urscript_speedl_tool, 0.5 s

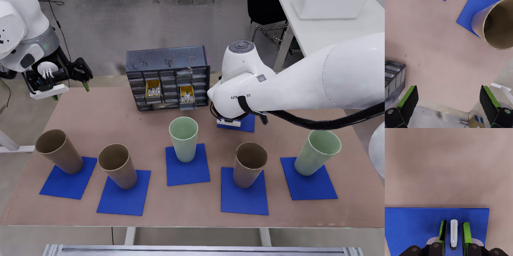R 127 698 554, 2 100 6, -98 0 22, 23. L -366 470 485, -4 99 9, -92 0 -39, 83. Camera 717, -2 80 60, 100 2 0

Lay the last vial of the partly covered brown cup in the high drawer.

speedl(in_tool([0.000, -0.001, 0.009, 0.00, 0.00, 0.00]), a=5) # right
rq_move(255) # right
speedl(in_tool([0.000, 0.000, 0.000, 0.00, 0.00, 0.00]), a=5) # left
rq_move(1) # left
